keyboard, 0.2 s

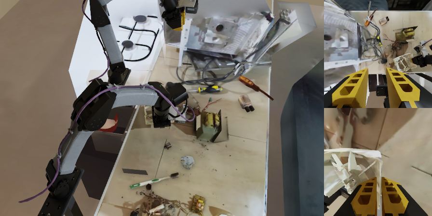R 4 991 755, -1 95 32, 7 32 -94, 5. L 82 719 1024, 46 88 -12, -25 0 -97, 32. Camera 1040, 1 77 64, 100 -1 0

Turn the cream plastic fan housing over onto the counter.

R> f4 x5 L> r1 w1
